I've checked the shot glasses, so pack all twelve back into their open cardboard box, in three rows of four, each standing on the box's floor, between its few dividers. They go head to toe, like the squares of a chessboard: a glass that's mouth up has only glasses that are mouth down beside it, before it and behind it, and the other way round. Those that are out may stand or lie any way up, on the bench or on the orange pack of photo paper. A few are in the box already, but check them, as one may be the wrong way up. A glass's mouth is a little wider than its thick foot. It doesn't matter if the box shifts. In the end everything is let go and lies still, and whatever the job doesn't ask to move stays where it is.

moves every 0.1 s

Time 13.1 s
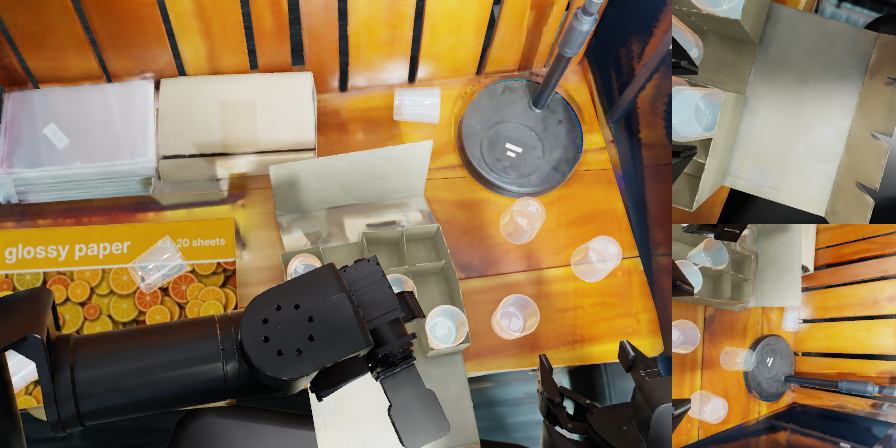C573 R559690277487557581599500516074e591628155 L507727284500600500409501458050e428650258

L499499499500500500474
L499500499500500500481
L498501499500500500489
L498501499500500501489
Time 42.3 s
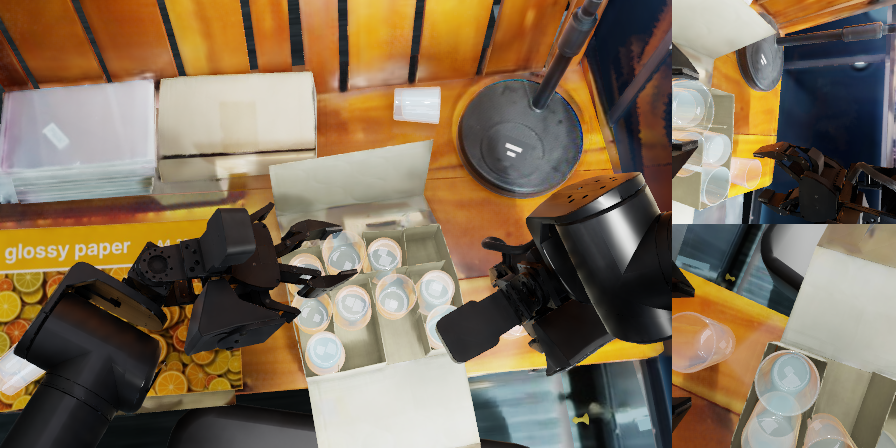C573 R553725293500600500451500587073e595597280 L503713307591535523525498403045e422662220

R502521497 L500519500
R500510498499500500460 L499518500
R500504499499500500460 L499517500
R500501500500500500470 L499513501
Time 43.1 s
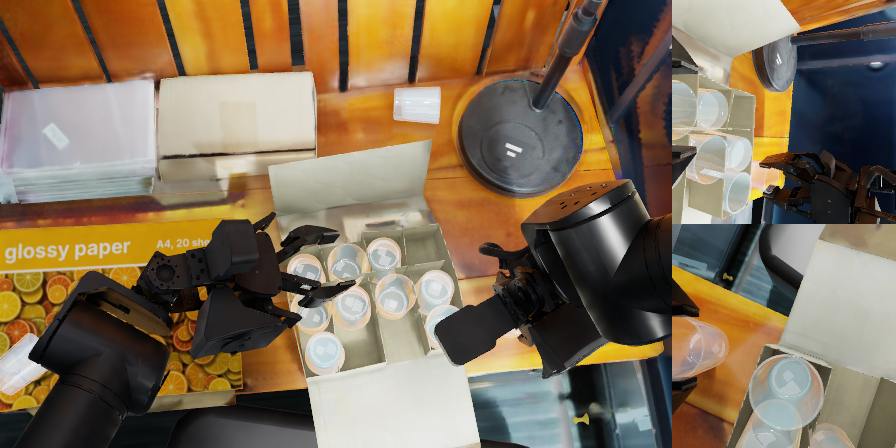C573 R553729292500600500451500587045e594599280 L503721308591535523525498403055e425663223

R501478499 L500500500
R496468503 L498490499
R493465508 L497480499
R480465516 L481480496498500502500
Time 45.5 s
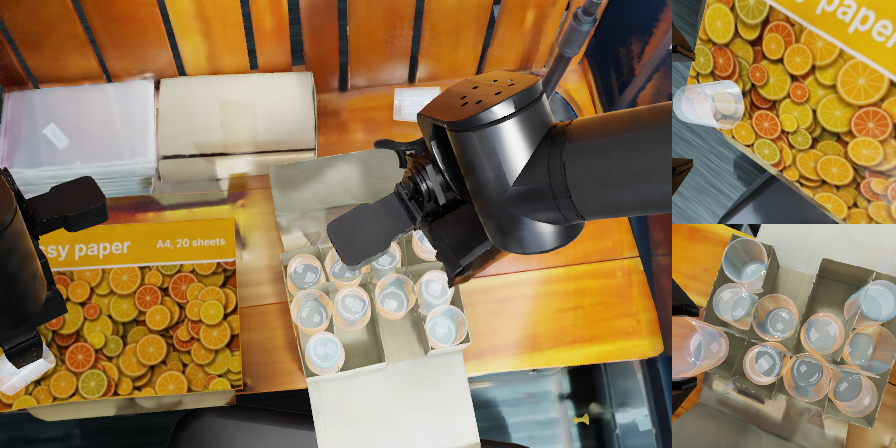C573 R527710313500600500451500587045e580595286 L409716284493591460558471424072e389629245

R498500498
hold
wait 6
R500502501 L502509499
R499503502501500501490 L503517498501500499500
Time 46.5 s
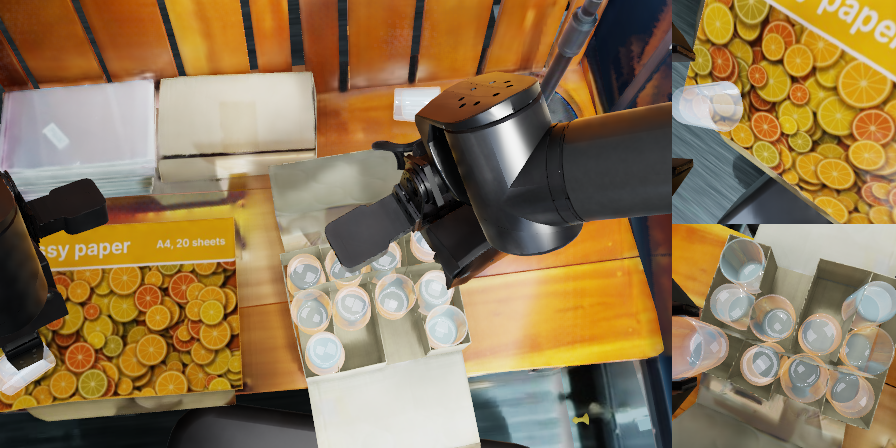C573 R526710313500600500451500587045e579596286 L409718283493592460558471424072e390630245

R499509502 L504526495
R500514501 L502530494
R501518500 L502525494
R501520499 L500518495
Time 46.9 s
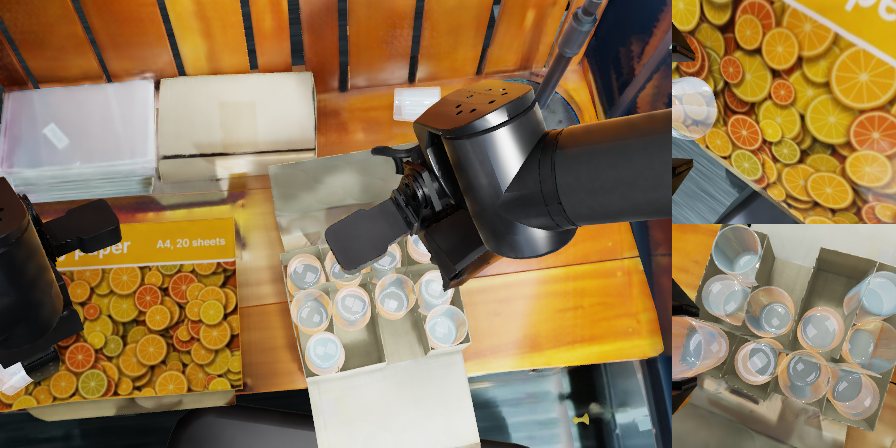C573 R526715313499600501451499587045e579599286 L410728281494592461558471424072e393635243

R501522499 L500509498500500499460
R501524499e498522497 L501503499500500499460
R502521499e500521496 L500500501500500500471
R501517498 L500500500500500500488
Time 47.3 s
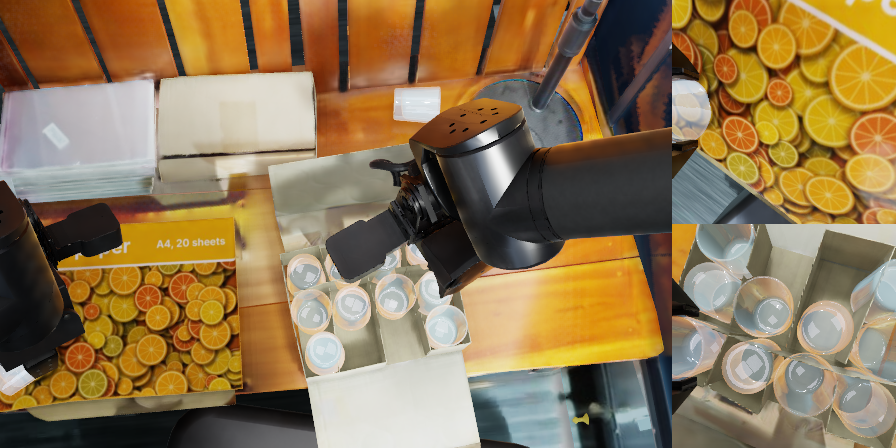C573 R526723313500600501451499587045e577606285 L410729281495592461558471424045e393636243

R501509499500501500514 L500500500500500500488
R500503500500501500514 L500501500500500500488
R499500500500500500512 L501490500
L503479500
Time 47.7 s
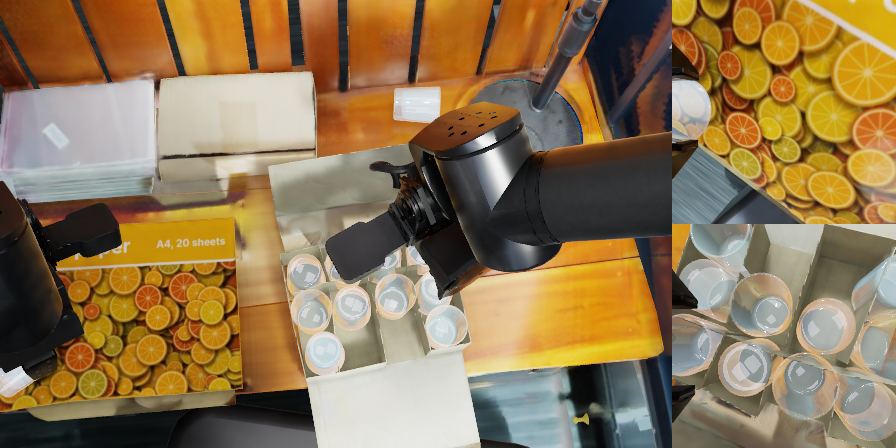C573 R526724313500600501451499587057e577607285 L410727280495592460558470424045e393635242

R501490500 L518477503503500498490
R501478500e512489500 L534481504505500495490
R502472503501490498500e508481502 L551485504512500487490
R501472505501481496500 L561488504517499481490
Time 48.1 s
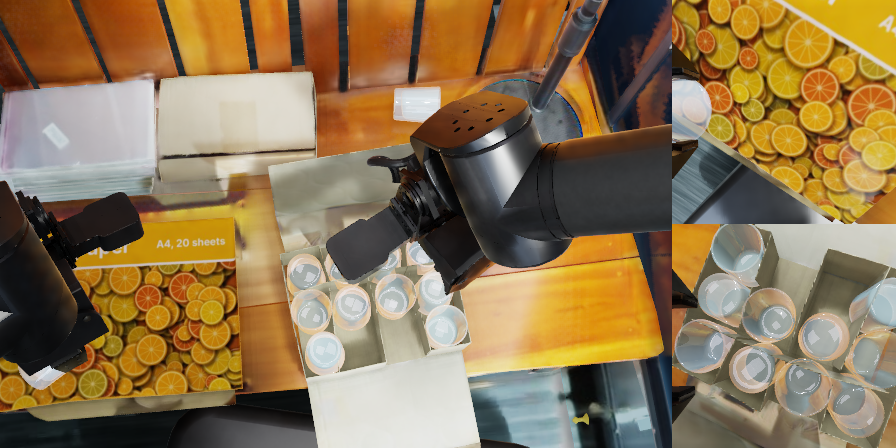C573 R526716313502600500443501582058e579602286 L425720282506596472556473421045e392636237

R505477506500475493500 L566487502520498477490e506529449
R507481508501472492500 L569487503522497476490e515533441
R509484510501471492500 L568487501522497476490
R510484511501471491500 L567486502521497476490
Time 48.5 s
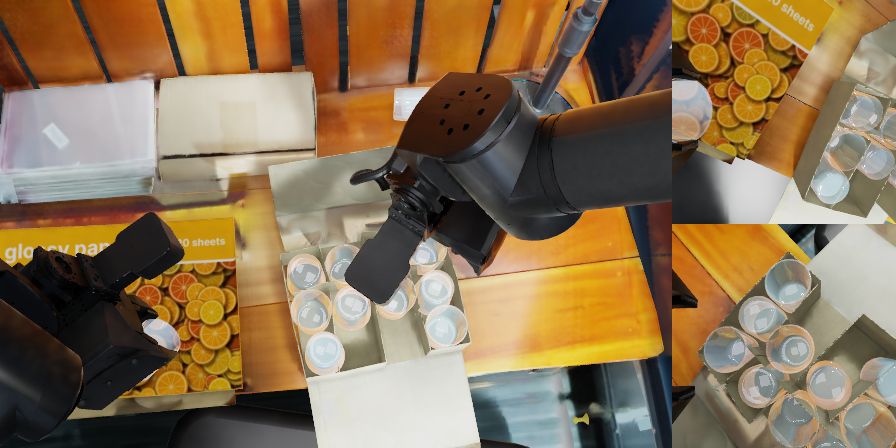C573 R527710314510600502419507558058e576593287 L449716283534594498550480416045e396646218

R510485512501471491500e495487501 L566486502521497476490
R509485512501471492500e498491500 L565487501521497476490
R508486511500472493500 L565487500520497476490
R509485512501472492500 L565488499520497477490
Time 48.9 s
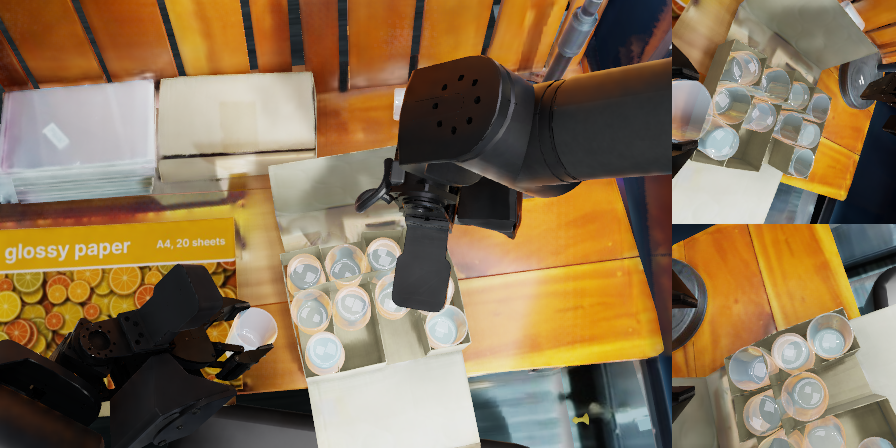C573 R531703319520598510403518514058e573587288 L480709285566568530548492413045e411654194

R510485513501472491500 L561491499519498478490
R509485513501472492500e497493500 L559493497517498479490
R510483514501473492500e502495499 L551497498512499485490
R509483513500475494500 L547501497508500490490
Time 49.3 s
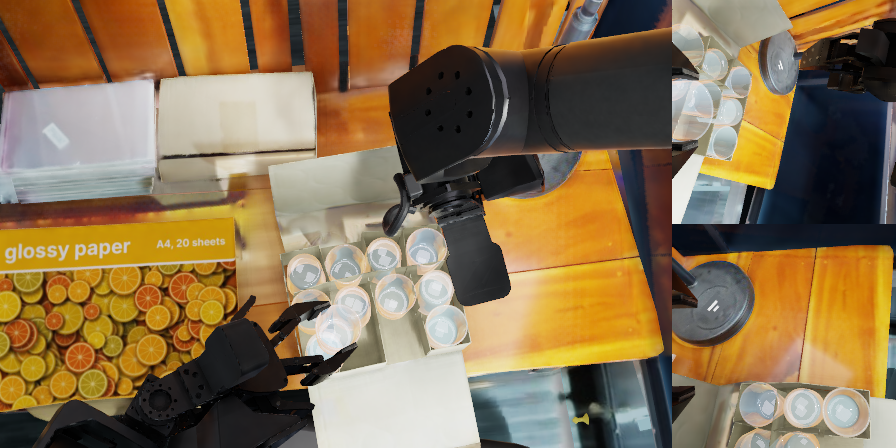C573 R534697323525595520408529474058e571584288 L502705285580541545549499413045e422657186

R508494522503476496500 L529508500504500495490
R509506532506477498500 L515515499
R510513530507475498500e508512500 L503512501
R510513527507473498500e514513500 L503503500
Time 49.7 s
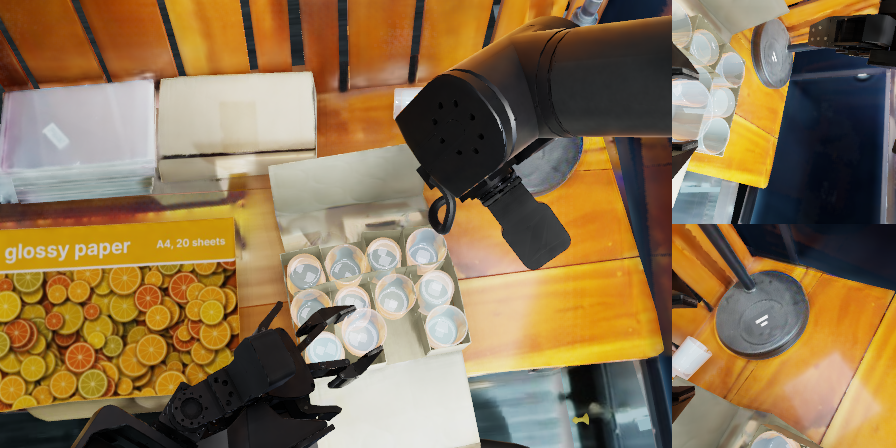C573 R537698334519592535422536449058e570583288 L508709285581538545549499413045e426659187

R506514522506473500500 L502499501
R506513522507472500500 L502499501e494500504
R507516521507472499500 L502499501e493500505
R508518520507472498500
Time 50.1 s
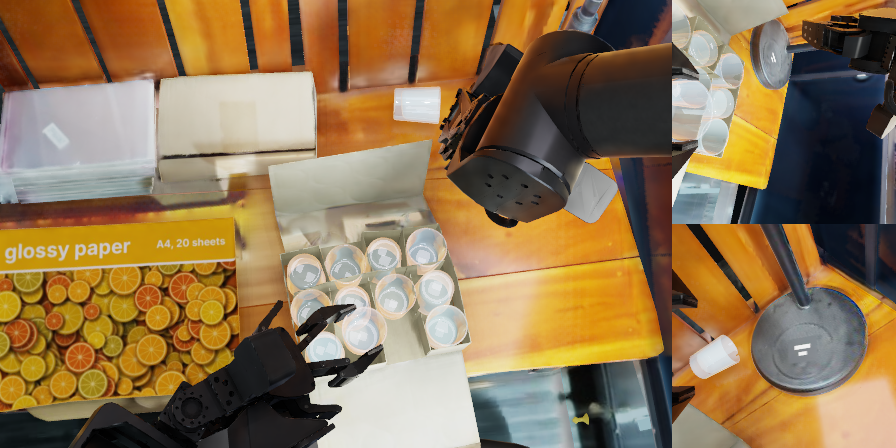C573 R537703346499586551453544424058e574586287 L508709285581538546549500413045e424658188

R505521518507472498500e512517498
R505524517507472498500e513522498
R502527514507473499500
R501529512507473499500
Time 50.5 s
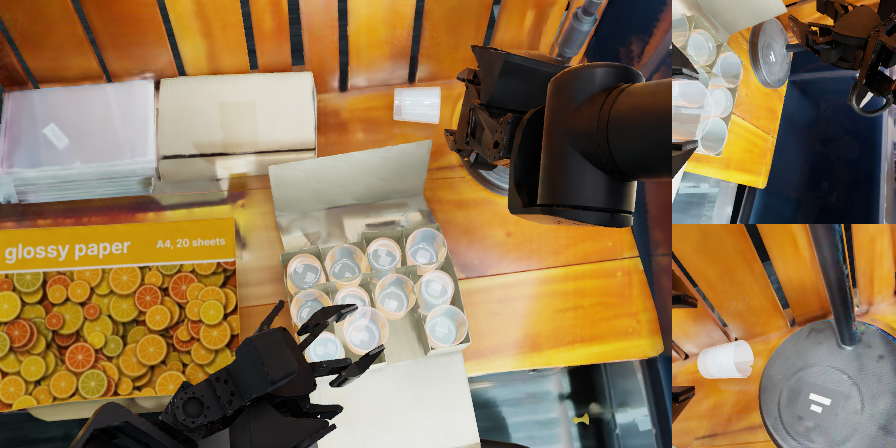C573 R536711354476579556488555417058e577595287 L508709285581538545549500413045e424659188

R500533512504481498500
R499537514502490498500
R495531511501496499500
R498525507
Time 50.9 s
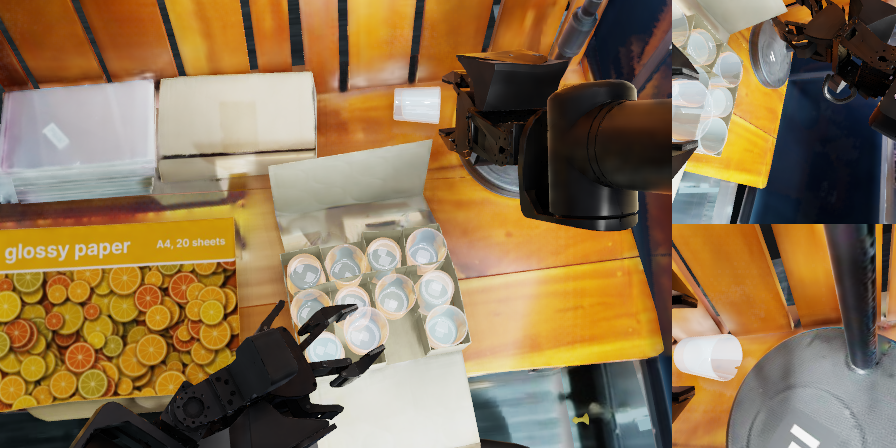C573 R534722359470578555500558418058e574607286 L508709285581538545549500413045e424659188

R499513503e501518495 Le495499502
R500505501e505509497 Le495499502
hold
hold
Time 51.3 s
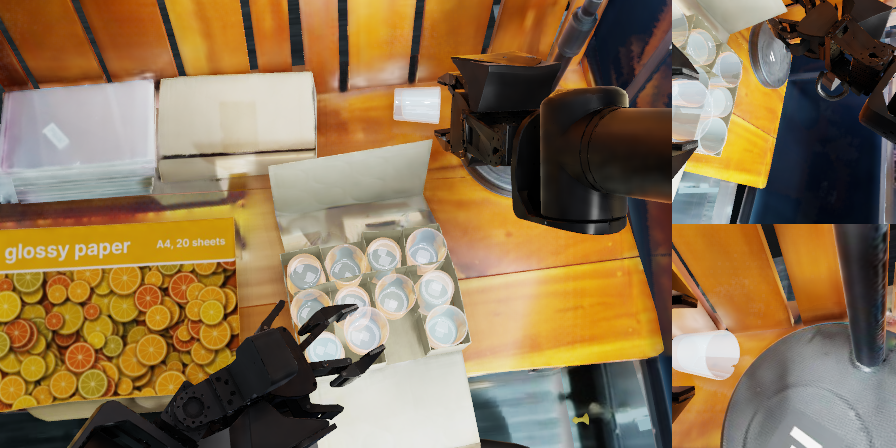C573 R533724360470578555500558418058e574610285 L508709285581538545549500413045e423658189

R502502499
R502502499
R502501499
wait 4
R500502502499501500500 L499501498500500499490
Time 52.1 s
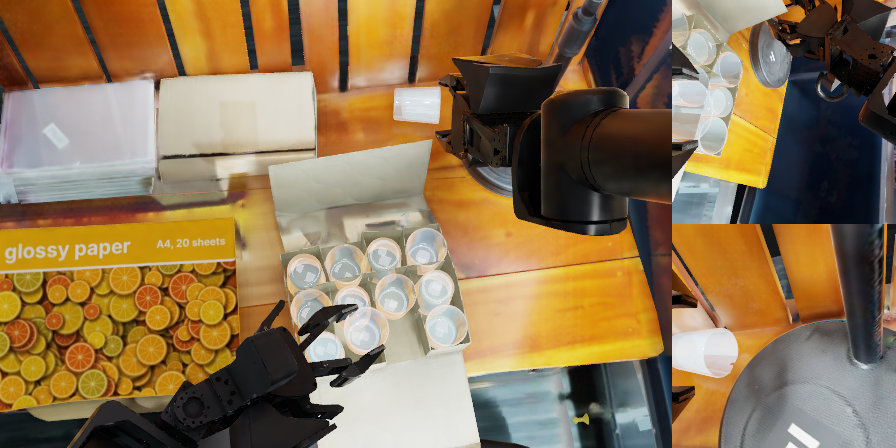C573 R534724360470578555500557418058e574611285 L508709285581537545549500413045e423658189

R499505504499502500500 L498501496500500498490
R498506505500503500500 L496502494500500498490
R497505502 L496502495
R498505501e502510496 L498505497
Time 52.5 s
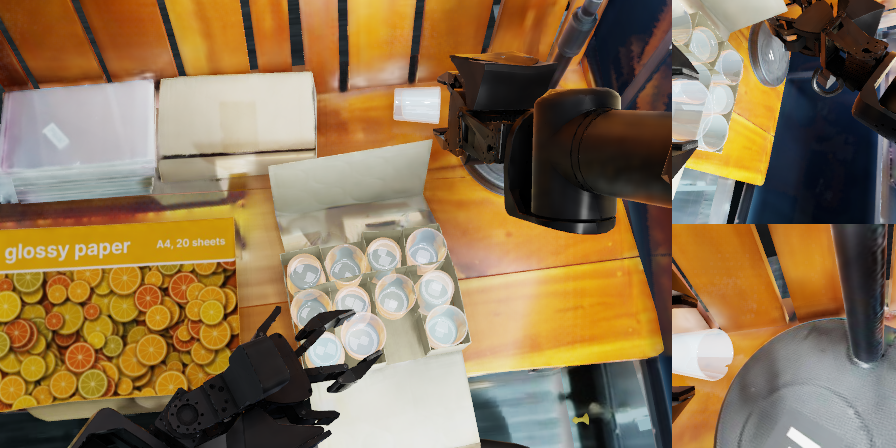C573 R534726361472578555498557418058e572613284 L507709284582536545549499413045e422658188

R498506502e503512496 L499507499
R498507503 L500508500
R498507502 L501507500
R497506503 L501507500
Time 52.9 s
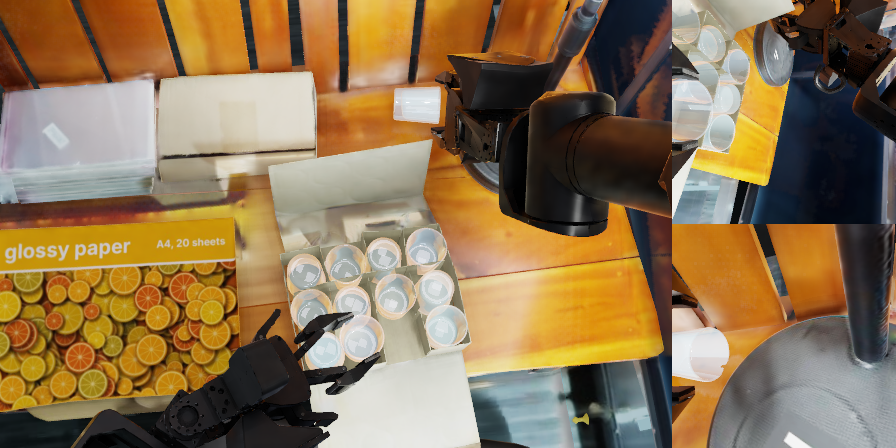C573 R533728363472578555498557418058e572617283 L507713283582536545549498413045e423658189

R497507502 L500507500
R497507503 L501507500
R498507502 L501507500
R498505502e500512495 L501506500
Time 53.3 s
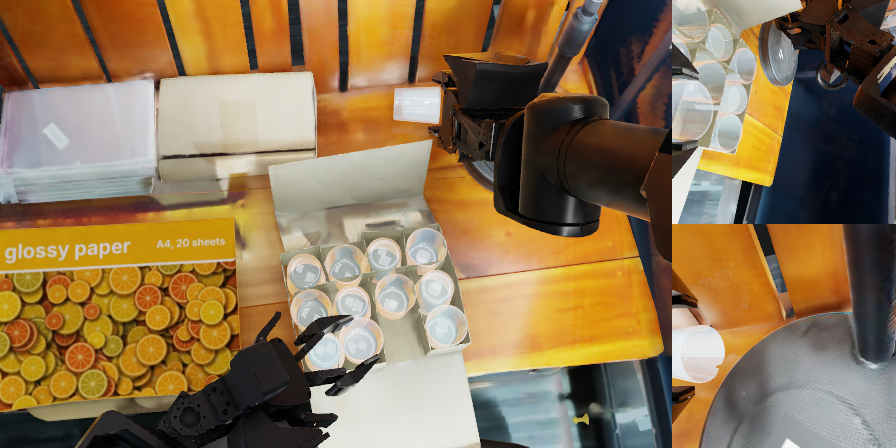C573 R532730364472578555499557418058e569621282 L507715283582536545549498413045e423659190

R498506502e500513494 L501506501
R498507503 L501506501
R498508502 L500507500
R496507502 L500507500
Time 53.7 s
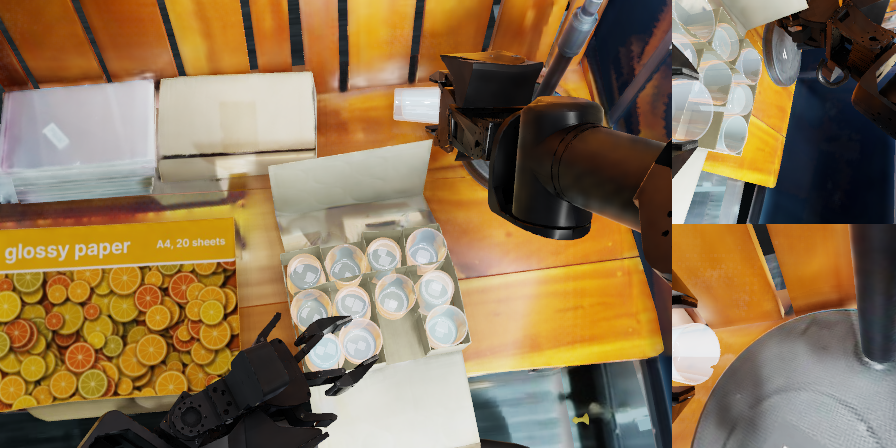C573 R532733365472578555498557418058e568625280 L507718283582536545549498413045e424659190

R497507503 L501507500
R498507503 L501506500
R498507502 L501506500
R498507502 L500507500e497501506
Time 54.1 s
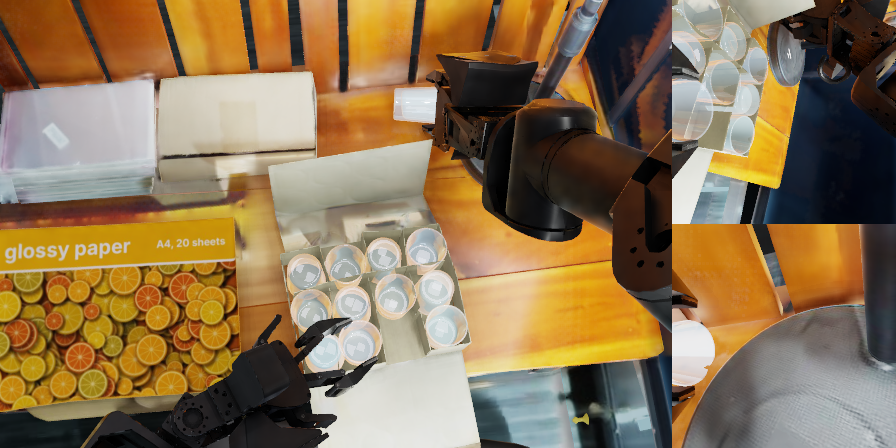C573 R531735366472578555498557418058e564629278 L507721283582536545549498413045e424660191

R498506502 L500505500e496500505
R500500500 L500500500
R500500500 L500500500
hold
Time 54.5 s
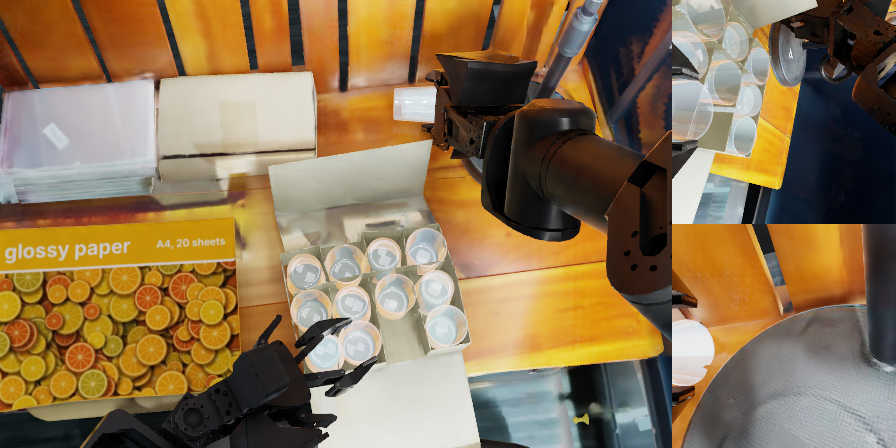C573 R531735367472578555498557418058e564630278 L507721283582536545549499413045e424660193

hold
hold
hold
hold
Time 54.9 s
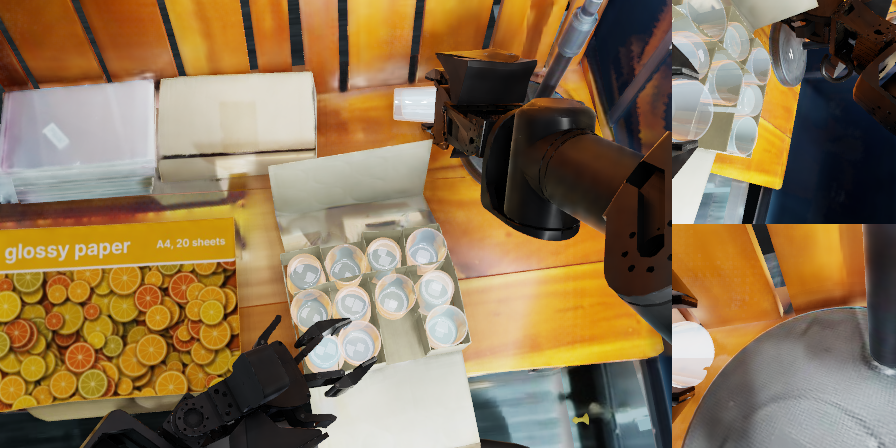C573 R531735367472578555498557418058e563630277 L507722283582536545549499413045e424660193

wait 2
R500501499 L501501500
R500502499
R500502498 L501501500500500499514
R500503498 L501500500500500499514
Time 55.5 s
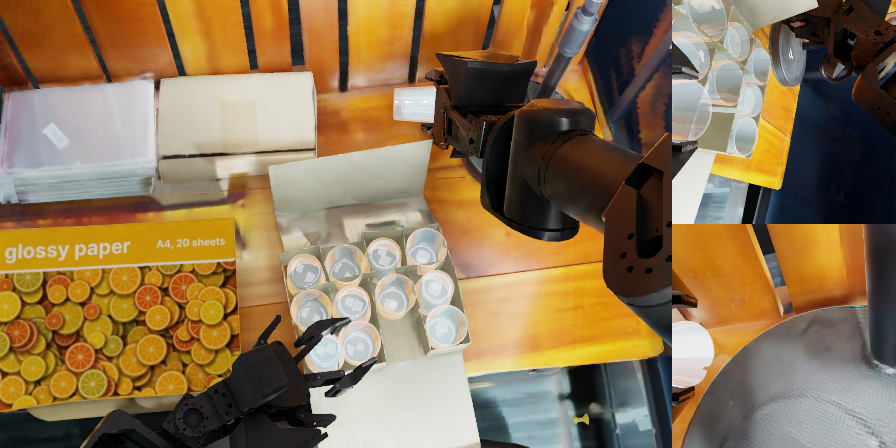C573 R531735367472578556498557418058e563630277 L507722284582535545549499413050e424660193

R499504497 L501500500500500500511
R499505497
R499505497 L500489500
R499506496 L500478501
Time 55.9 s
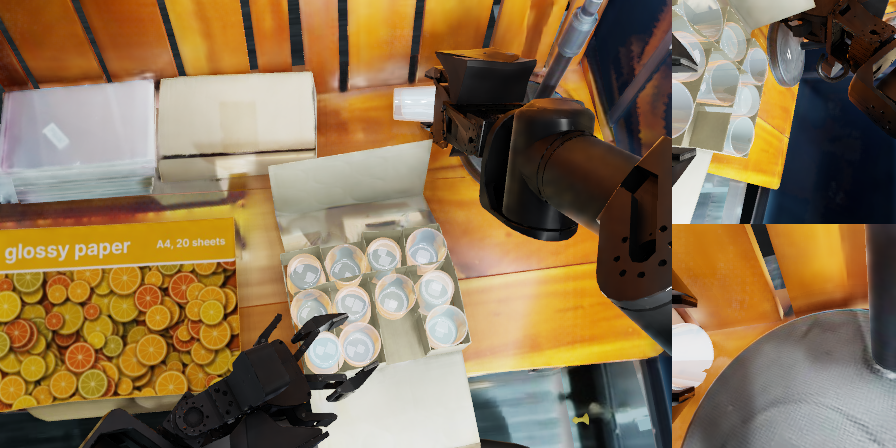C573 R531735368472578556497558419058e562631277 L507719284582535545549498413057e423660193

R499506495 L492470507500503496500
R499506495 L484469512500507492500
R500506494 L473467523501512486509
R500506494e504506496 L468464529502517480509
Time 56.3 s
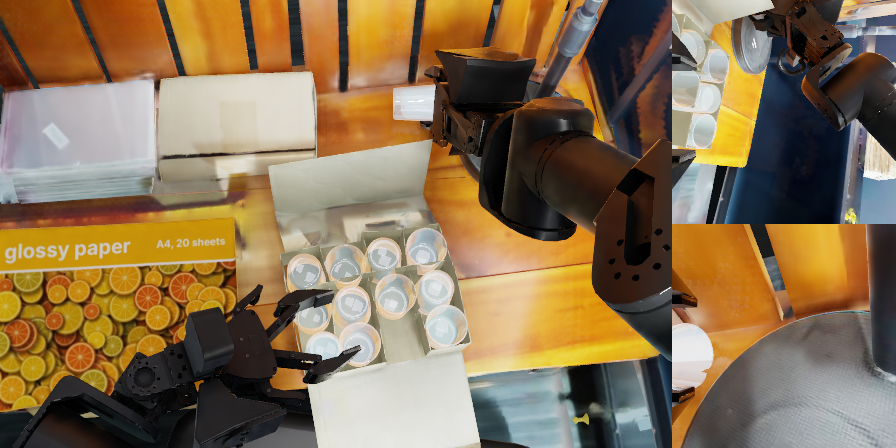C573 R531735368472578556497558419059e562632276 L503707287591523535538491408059e418659197

R499506494e504506496 L462468533501517479507
R500506494 L463471533501517480500
R500506494 L469475528501514483500
R500506494 L475479525500511486500
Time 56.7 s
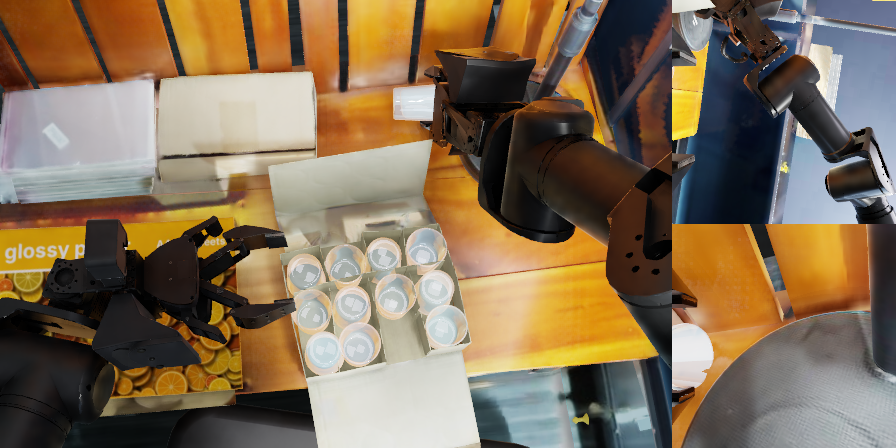C573 R531735368472578556497558419059e563633276 L488692299599492508507485401066e418661218

R500506494 L482485518500506492500
R500506494 L486488515500502497500
R500506494 L492494506
R500506494 L496499503
